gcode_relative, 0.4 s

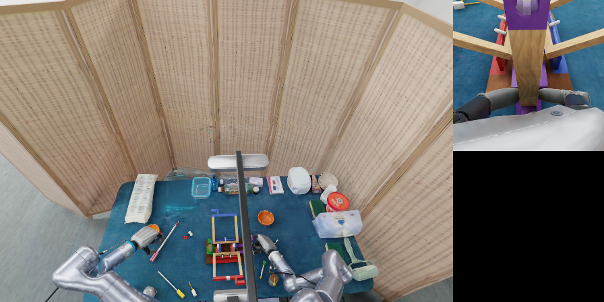R 367 -114 35, -1 87 -49, 100 0 -1, 19, tips -10 101 115, -23 126 133, -28 81 85, -45 83 78, -63 85 73. L 331 328 174, -19 -38 -90, 90 -43 0, 24, tips -5 93 119, 14 119 146, 16 84 79, 34 90 74, 51 88 66. Camera -97 30 1247, 69 -3 -72, -4 -100 0

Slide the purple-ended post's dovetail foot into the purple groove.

T1 G91 G1 X0.6 Y5.6 Z0.0 A0.0 B0.0 C0.0 S0.0
T2 G91 G1 X0.0 Y0.0 Z0.0 A0.0 B0.0 C0.0 S29.0
